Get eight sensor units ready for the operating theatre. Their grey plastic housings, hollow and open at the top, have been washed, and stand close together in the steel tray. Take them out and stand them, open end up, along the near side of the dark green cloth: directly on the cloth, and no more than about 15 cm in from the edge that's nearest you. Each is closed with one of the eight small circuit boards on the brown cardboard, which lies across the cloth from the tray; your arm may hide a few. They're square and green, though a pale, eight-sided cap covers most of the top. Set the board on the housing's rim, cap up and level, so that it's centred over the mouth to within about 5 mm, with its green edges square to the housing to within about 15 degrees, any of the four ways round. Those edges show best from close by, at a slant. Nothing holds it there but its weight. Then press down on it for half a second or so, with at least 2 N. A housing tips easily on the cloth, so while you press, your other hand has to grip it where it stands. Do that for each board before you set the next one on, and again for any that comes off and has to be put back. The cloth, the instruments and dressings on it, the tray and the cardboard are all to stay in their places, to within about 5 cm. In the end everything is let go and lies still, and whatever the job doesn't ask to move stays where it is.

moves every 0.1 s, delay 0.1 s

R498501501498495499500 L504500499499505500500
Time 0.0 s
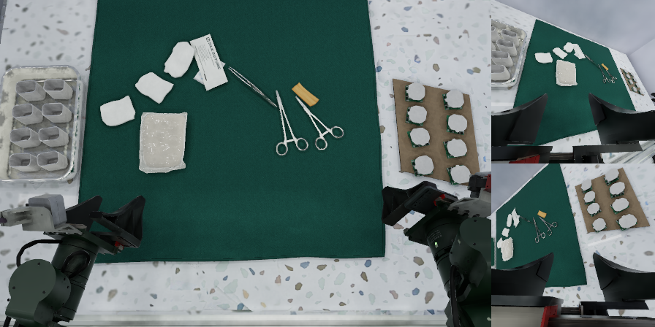C576 R565681286499552585590537478086 L439673284518525595592460493086

R497501501497490499500 L508500498499510501500
R503501505493485496493 L508500499498516502500
R510499509491481493493 L507499501497520504500
R521495516488477489488 L500497505496526507493
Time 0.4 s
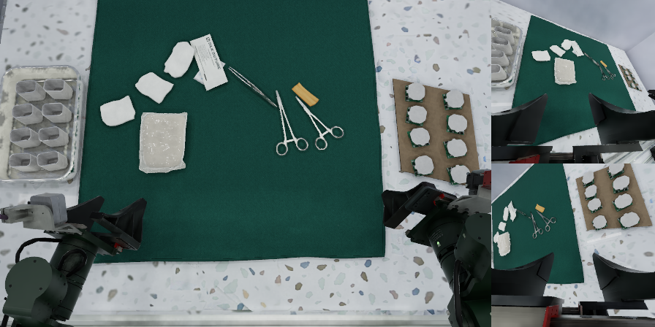C576 R566683286494558582592535482082 L440675283524528593591460489086

R528494520486474485492 L497490509497531509493
R535498519483472481486 L490486514498534512490
R538501518481470478490 L487488515498537514494
R542508516481471479487 L485493513497538516491
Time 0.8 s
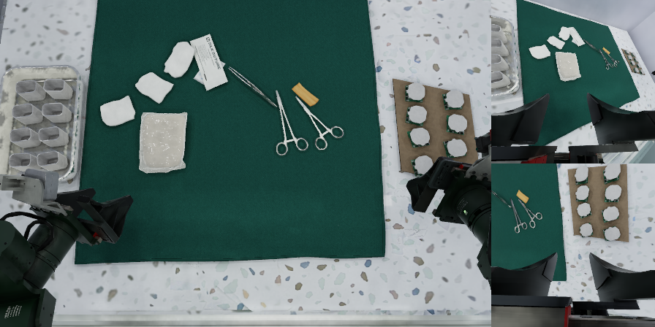C576 R577684293490572568598520493067 L434677287538540584591465476077

R546515515481473480492 L483498511496539518494
R544521513485479485493 L483500508496540519491
R541523512490484489500 L482503506495541519494
R532518509495490494500 L481506503494543520490
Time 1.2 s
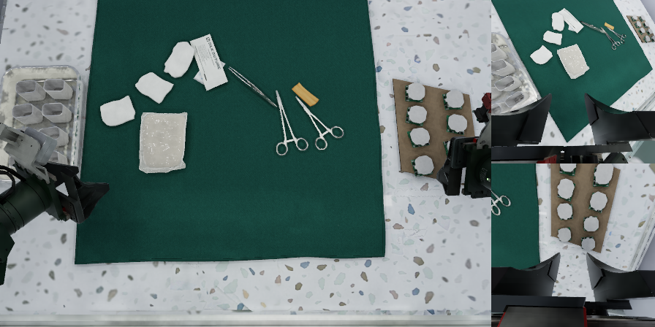C576 R590691299491585551599504512056 L425677295553555565584478450067

R526511508499494496500 L481506500493545520493
R516501508502496498500 L482506495492547520488
R508495510503497499500 L480506489490548522492
R504491511504497499500 L474512492493547524488
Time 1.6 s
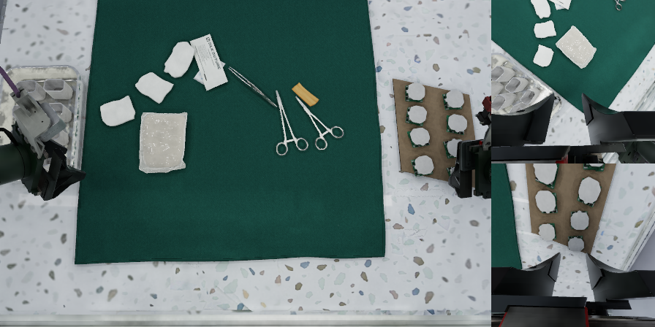C576 R598697298492589545599501516055 L417679301559570540562491422054

R503491511504498500500 L468515498496546525492
R502492510504498500500 L465522503497536519493
R502492510504499500500 L463527507498527514500
R502493509503499500500 L469524504497516507500
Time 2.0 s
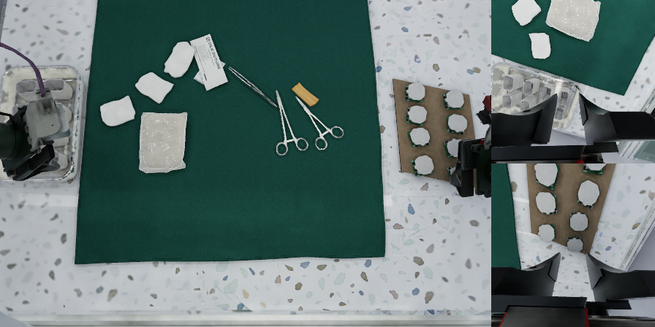C576 R598696299491588546598501517055 L406685305552584517531501405043

R502496506 L475518501497509503500
R501498503 L484506497497504501500
L493499496498503500500
L500495495498502499500
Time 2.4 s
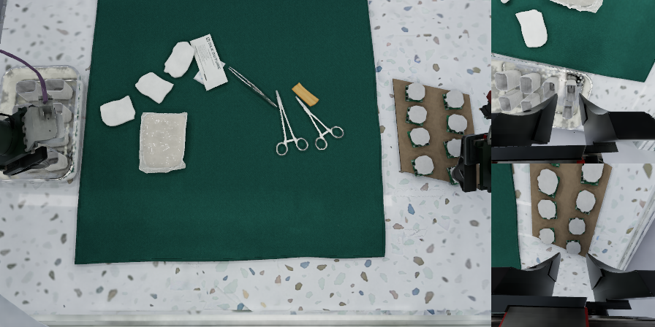C576 R598695301491587548598500518055 L399692308548587512522502402043

L501495495497502498500
L502495495497501498500
L502495495497501498500
L502497494497501498500
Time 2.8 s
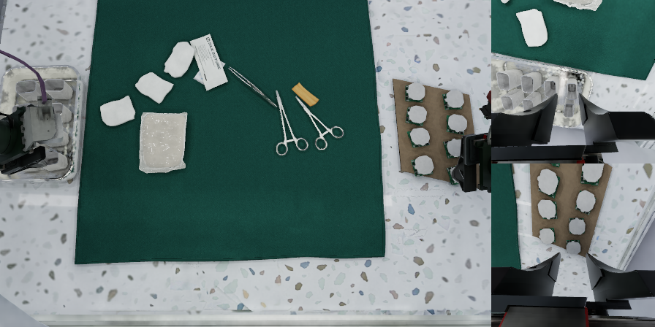C576 R598695301491587548598500518055 L398691308547587512520502402043

L502499494497500498500
L502501496
L501501498
hold
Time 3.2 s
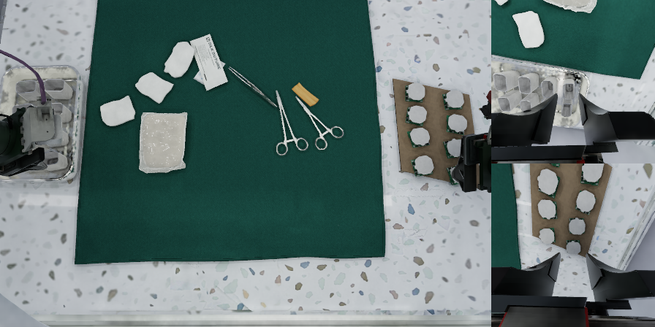C576 R598695301491587548598500518055 L399691306549587509520499402043

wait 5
R500506501500499500500 L499505500501502499500
R501511503501499499500 L499511499501503499500
R501518504 L499518498501503499500
R500523503 L500524498
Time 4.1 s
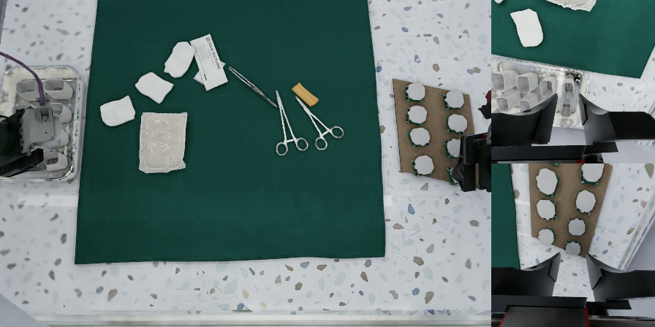C576 R599696302491587548598500518055 L398692306549587509519499402043

R498525499500498500500 L502526498
R497523496 L502524499
R498515497 L501517500
R498508498 L501511500
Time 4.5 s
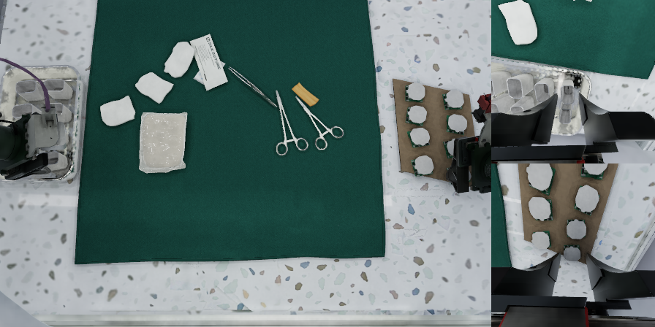C576 R599702302491587548598500519055 L398697306549587508518499402043

R498504499 L502507499
R498504498 L503506497
R497504497 L503506497
R497504496 L503506496
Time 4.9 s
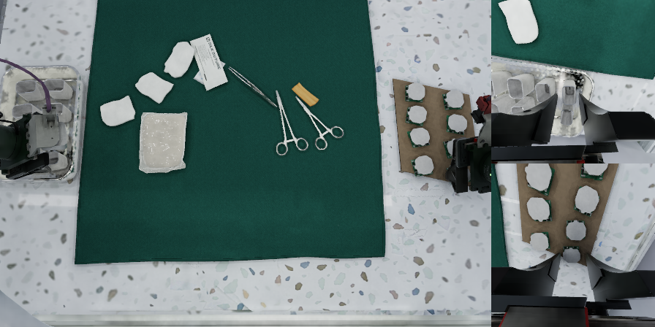C576 R599703302491587549598499519055 L398698306549587509518500402043

R498502497 L503504497
L502503499
R499499500499500500469 L501501500500501500472
R500499501499500500469 L501500500500500500472
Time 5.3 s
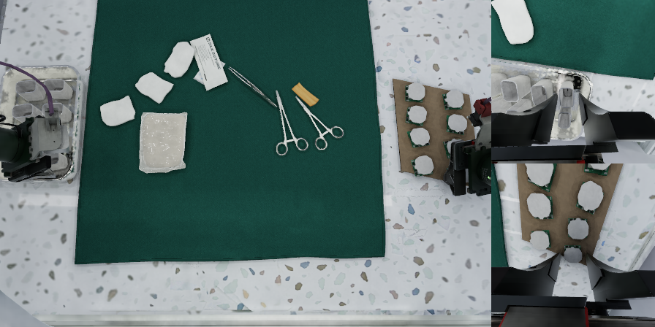C576 R598704301490587548598500520051 L398700305549587508517499402039

R500499500499500500478 L501500500500500500480
R500499500499501500491 L501500500500500500488
R500499500499500500491 L501500500500500500488
R500499500499500500491 L501500500500500500488
R501492501500501500490 L502493498
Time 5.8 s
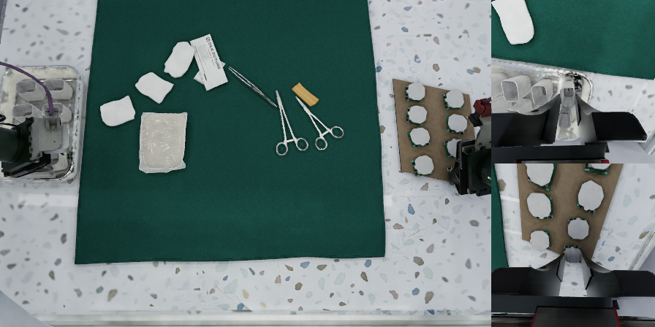C576 R598704301490587548598500520034 L398700305549587508517500401027

R501485502 L502485497499500499490
R501477502 L503472496
R502469503 L503460496
R502470503 L501451500
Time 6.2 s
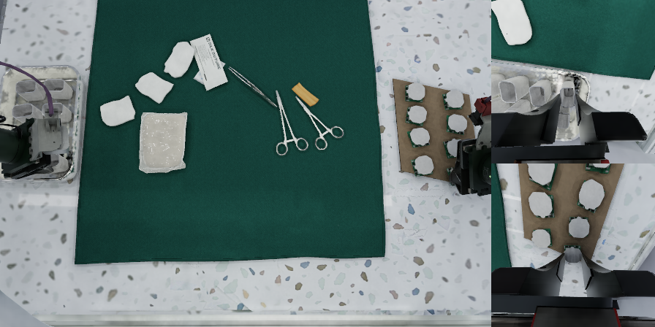C576 R598703301489588546598502520034 L399699304550586506517497402027

R501472502 L500446503
R501480501 L500451502
R500486500 L500458502503500501490
R501488502 L501468500
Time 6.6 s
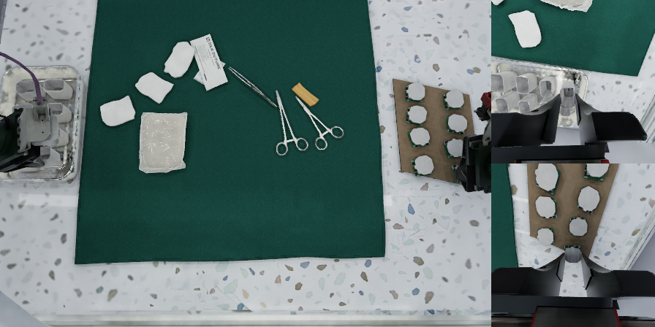C576 R598698301489588546598502520034 L398690306550586506517497402027

R502488503503500499490 L501474499
R502487504503500498490 L500477500503500502490
R502487505504500498490 L500477502504500502490
R502488505504500498490 L499477503504500502490
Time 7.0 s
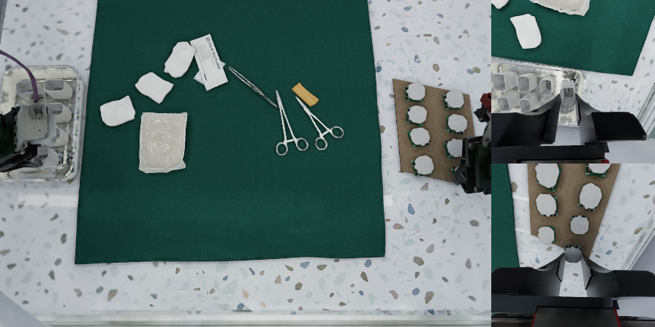C576 R598698300489588545598502520034 L398688305551586505517495402027

R503491504503501499490 L499477503504500502490
R502496503 L499479503504500502490
L500486501
R500502500 L501495499
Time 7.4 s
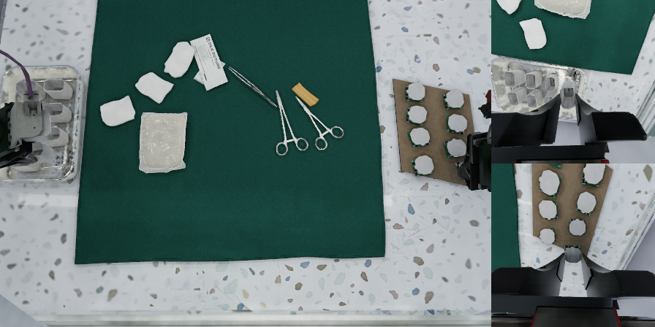C576 R598694302490587548598500520034 L398683306550586508517500402027

R500503499 L500503499
R500503499 L500505500
R500503499 L499505500
R500503499 L500505500
R500503499 L500505500
R500502499 L500505501
R500502499 L500505500
R500502499 L499505500
R500502499 L499504500
R500502499 L499504500
R500502499 L500504501
R500502499 L500504500
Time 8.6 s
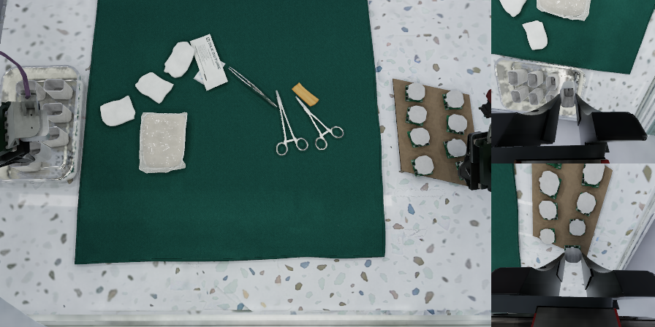C576 R598694302490587548598500520034 L398682306549587509517500402027

R500502499 L500503501
R500502499
R500502499
hold
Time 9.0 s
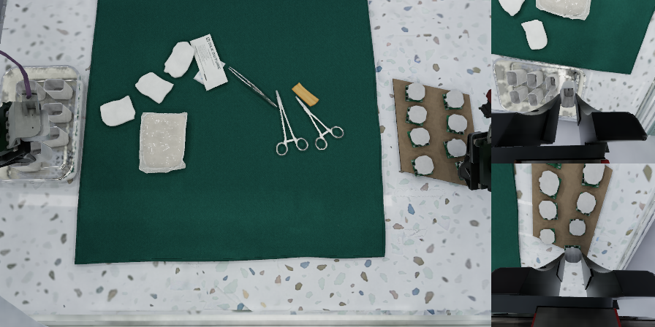C576 R598694302490587548598500520034 L398682306549586508517500402027

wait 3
L507496497
L513492495501500501490
L528489491
L542484487503501501490
L559477486505502501490
L568474486506502501490
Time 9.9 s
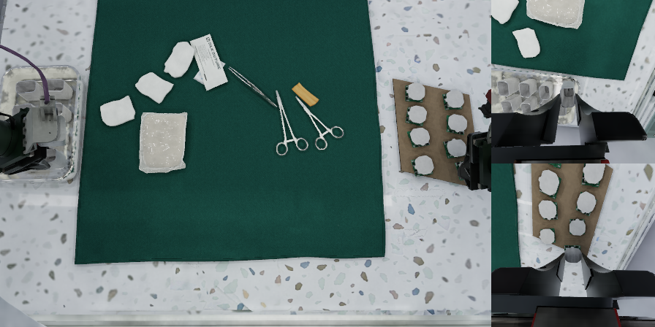C576 R598695302490587548598500520034 L406684302550586505516496401027

L576478487506502501490
L580484489505501500490
L581489489504501499490
L581491489503500498490
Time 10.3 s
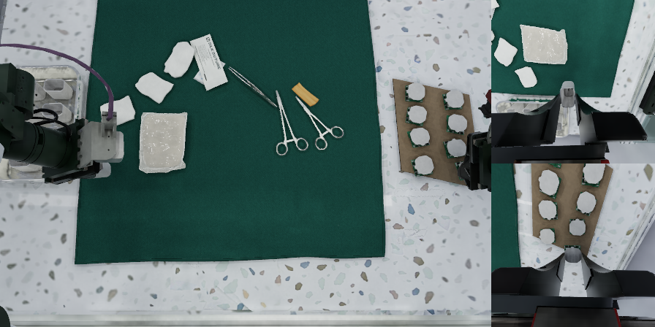C576 R598695302490587548598500520034 L431679297549587503508499400027

L581493488502500498490
L582495487502499499490
L582496486503499499490
L581497486504499499490
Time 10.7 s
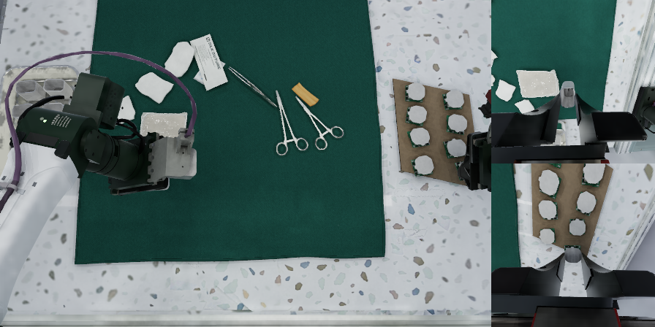C576 R598695302490587548598500520034 L458680291550587497500496400027

L579497487504499499490
L579499489504499500490
L580503490504499500490
L583504494504499500490
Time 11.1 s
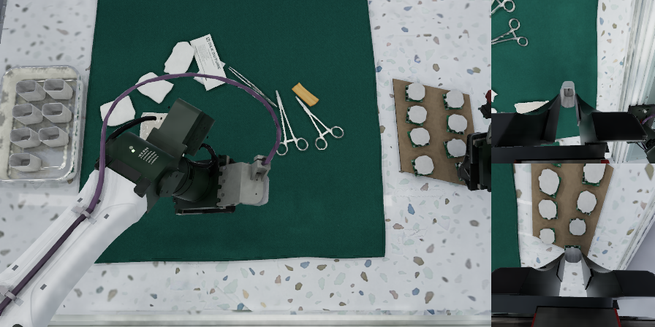C576 R598695302490587548598501520034 L483682282549587493494495400027

L584502496505500499490
L586498497506500498490
L586498496506500498490
L587498494506501497490
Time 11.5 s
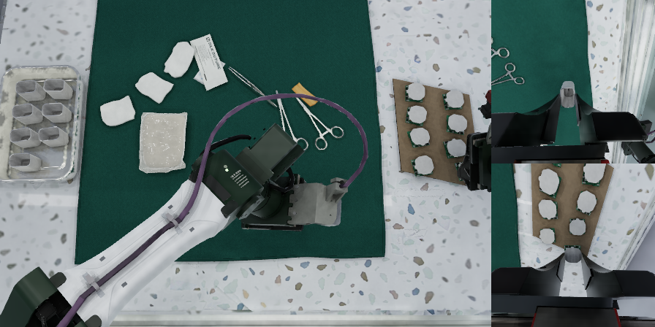C576 R598695301490587548598501520034 L509686276547588489488494401027

L584504492505501497490
L579510490505500498490
L563518491504499499490
L550522492504498499490
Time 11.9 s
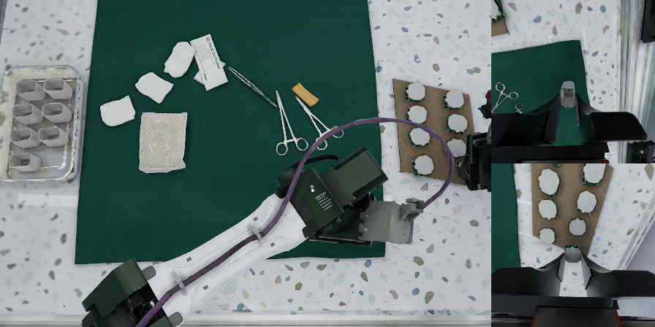C576 R598695302490587548598500520034 L535690271548587488482497402027

L532519496504498499490
L524511501504497498490
L519499507505497496490
L517491509506498495490
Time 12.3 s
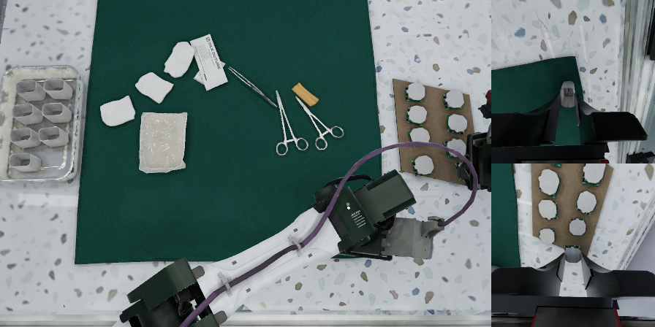C576 R598695302490587548598500520034 L543700267544589486482494402028

L513491508506498495490
L512491508506499495490
L512491508505499495490
L511492507505499496490
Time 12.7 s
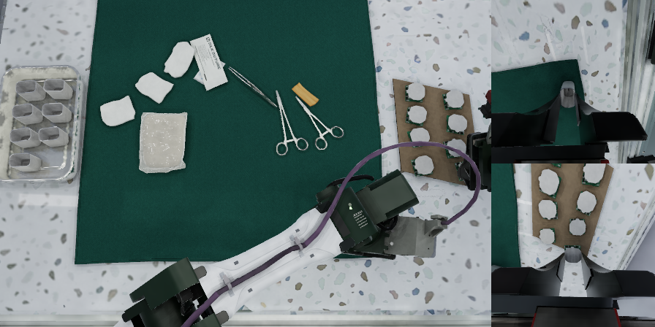C576 R598695302490587548598500520034 L544700268545588488483495402028

L509492506504499496490
L508492505503499497490
L506493504502500497490
L504494503
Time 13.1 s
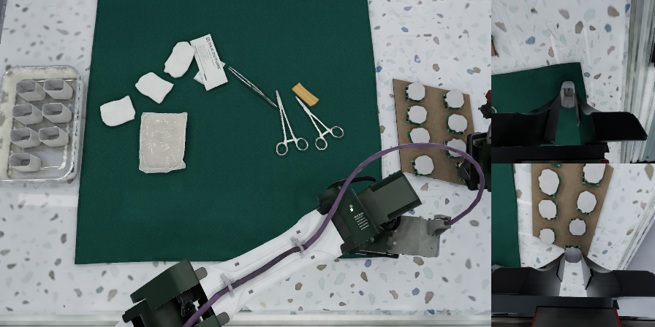C576 R598695302490587548598500520034 L546699269547588491483499401028

L502497501
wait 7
L499501500
L499503500
L499505500
L499507499
L499509499
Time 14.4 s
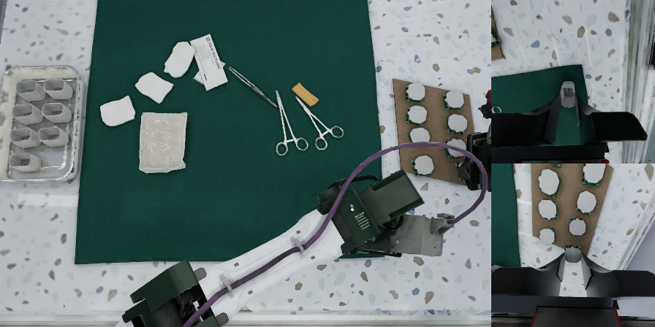C576 R598695302490587548598500520034 L547698269549587492483500401028

L498511499
L496514498
L495516497
L494518497499500503490
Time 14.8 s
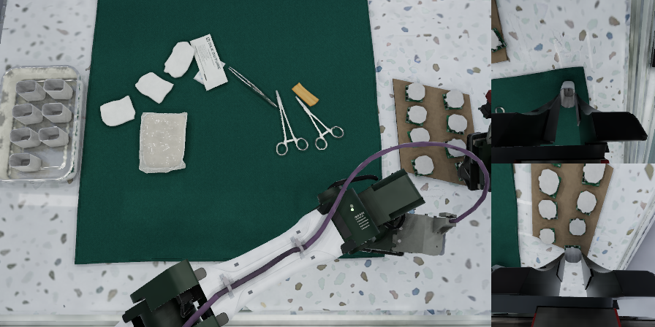C576 R598695302490587548598500520034 L548698270550586493483501401028

L494519497499500503490
L494519497499500503490
L493521496498500503490
L493520496498500504490
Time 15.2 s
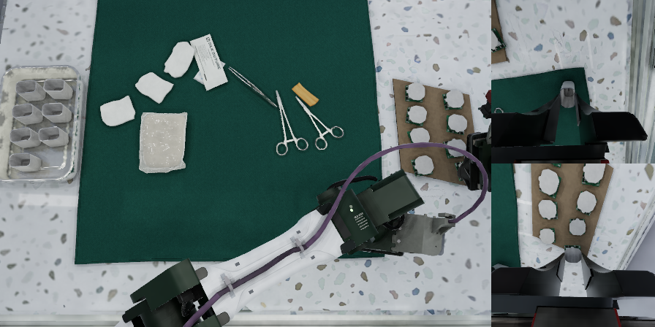C576 R598695302490587548598500520034 L549699270551586493483502401028

L493519496498500504490
L493517497498500504490
L493517497498500503490
L493517497498500503490
L493517497498500504490
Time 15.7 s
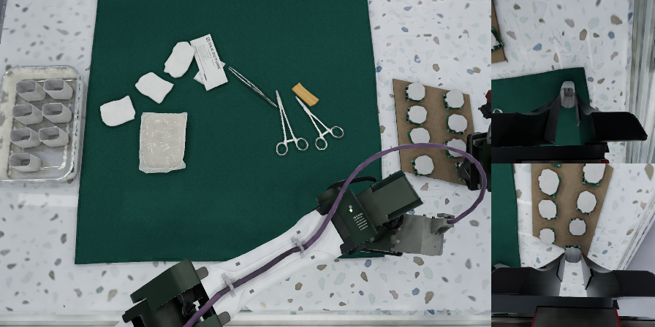C576 R598695302490587548598500520034 L549700270551586493483502401028

L493516496498500504490
L500500500500500500490
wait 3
L500500500500500500527
L500500500500500500527
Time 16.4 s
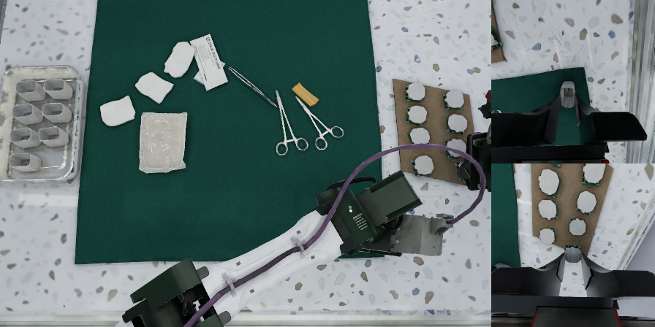C576 R598695302490587548598500520034 L549700270551586493483502401029

L500500500500500500523
hold
hold
hold
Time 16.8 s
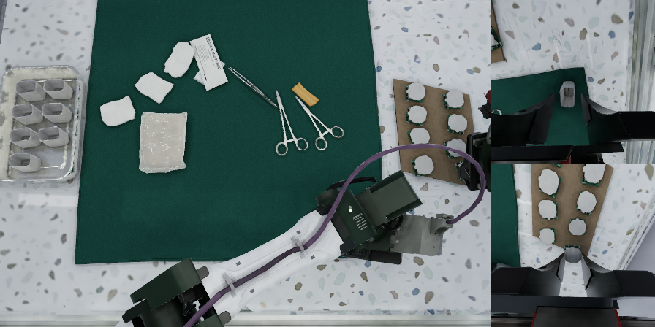C576 R598695302490587548598500520034 L549700270551586493483502401053

hold
L503495500500500496500
L506489500500501492500
L508483500499502487500
L511472500499502481500
R497491497501501499490 L515459501498503471500
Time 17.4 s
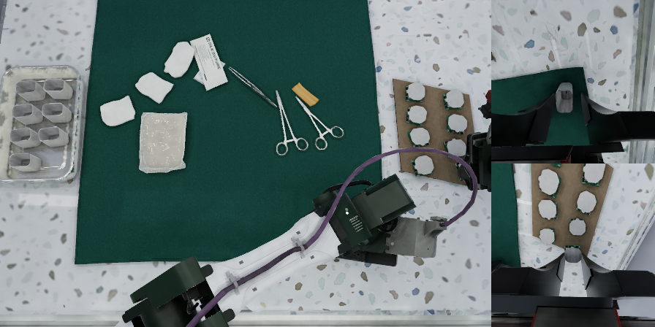C576 R598695302490587548598500520034 L548705269552585491482500402053

R495481494503502499490 L516451503498503465500
R489468484504505499490 L515453506497502459500
R483455477505507499490 L515455509496502455500
R474448465505510500490 L513460509496502454500
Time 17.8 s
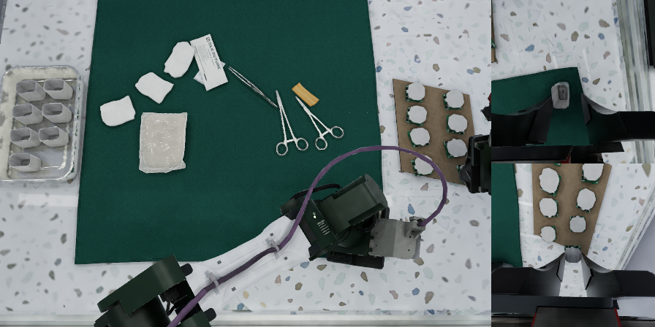C576 R598691299492586550599499517034 L546703267568572487482499402053

R466450455503512501490 L513462508497502454500
R459464443499515503490 L513462508498502456500
R457476436497517504490 L509465507498502459500
R460491432494521503490 L508469506498502464500
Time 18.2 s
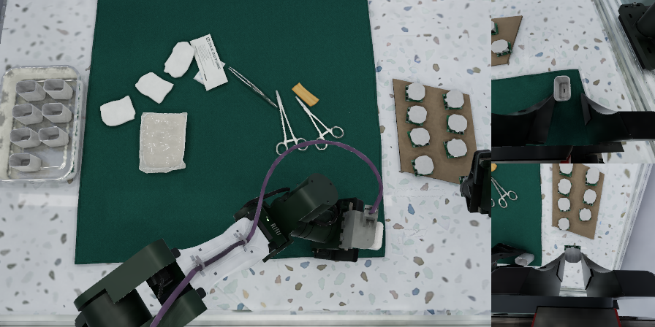C576 R588675288498582557600497508034 L546703268589544484483498401053

R465501431493524501490 L506477506498502468500
R466510441492522500490 L503486504498501474500
R467516452491520500490 L500489502498501479500
R466519468493516500490 L500488502499501484500
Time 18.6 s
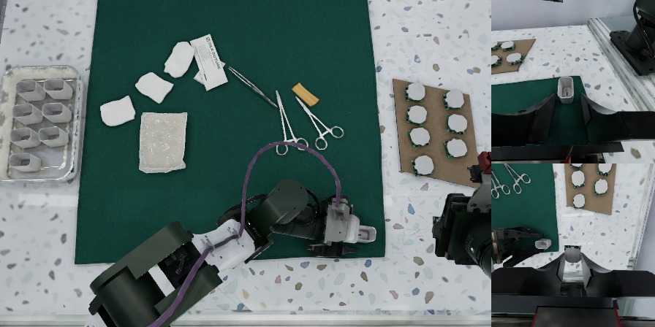C576 R574674270503583555600500495034 L546703269597520484484498401053

R466519479495514500490 L499488503499500488500
R468518489498512500490 L499488504500500491500
R470517497499510500490 L499490503500500494500
R477514500500508499490 L498492503500500496500
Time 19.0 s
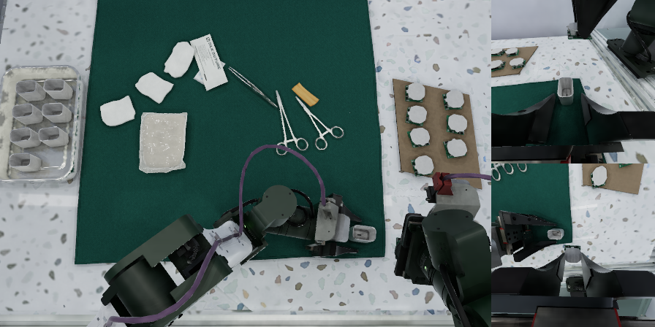C576 R560680263504587549600501491034 L547702269598510484484498401053

R481510503501505499490 L498494503
R490504504503504500490 L498496503
R497499504504504500490 L498497503
R501497504504504499490 L498498503
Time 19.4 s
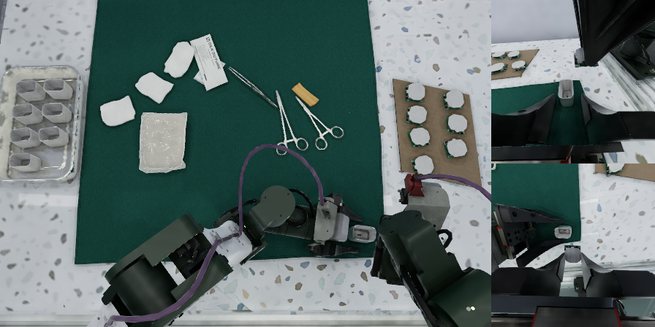C576 R554684262505589546599500489034 L547700269598508484484499401053

R502497503503502498490 L498499502
R502498503503502498490
R502498502502501498490
R502498502
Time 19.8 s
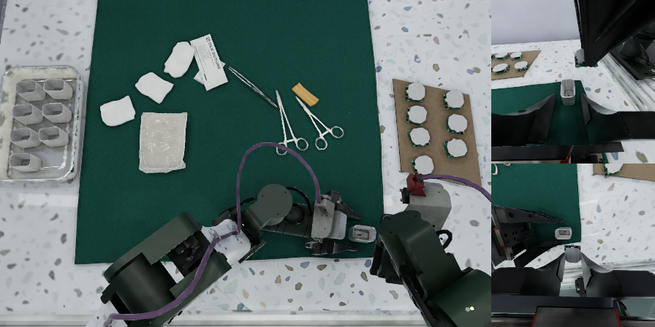C576 R554684263506588547599500487034 L546700270598507484484499401053

R502498501
hold
hold
hold
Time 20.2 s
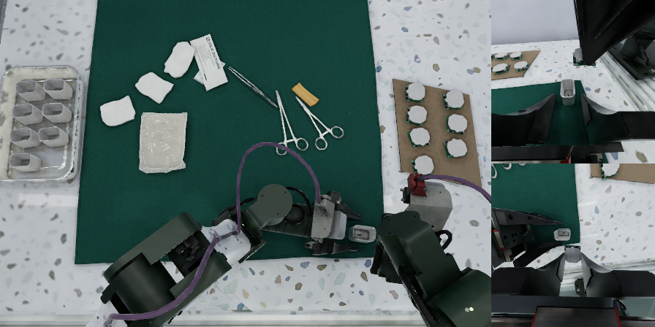C576 R555684263507587548599499486034 L546700270598507484484499401053

hold
R495502506501499501490 L500500500500500500462
R491504513502499501490 L500500500500500500462
R487509520502498502490 L500500500500500500472
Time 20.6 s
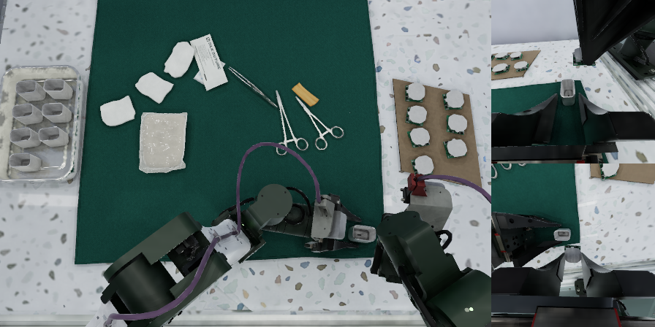C576 R554684264507587548599499486034 L546700270598507484484499401035

R484513525502497501490 L500500500500500500488
R484516525502497501490 L500500500500500500488
R484517524502496502490 L500500500500500500488
R489517516501497501490
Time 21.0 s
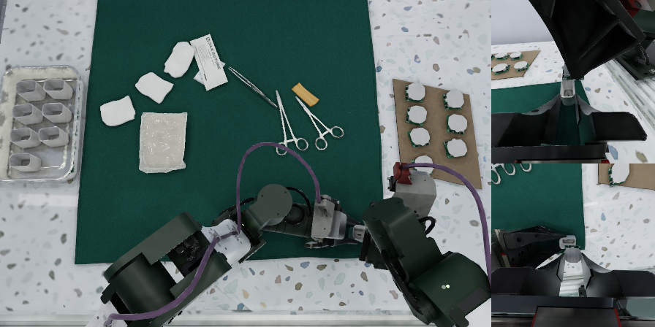C576 R551688269507587548599499487034 L546700270598507484484499401027

R493517509500497501490
R497513503
R498509500
R498505500
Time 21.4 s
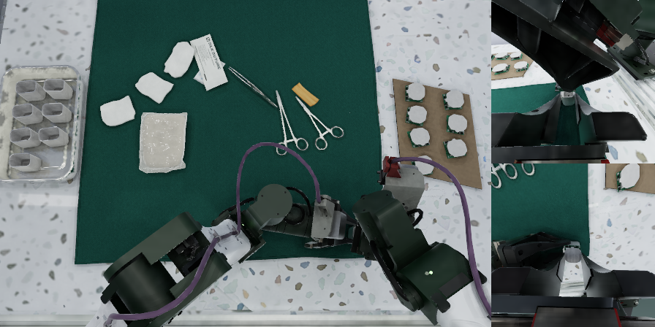C576 R549692272507587549599499487034 L546700270598507484484499401027

R499504500
R499505499498497500490
R500505498498497500490
R500505498498498500490
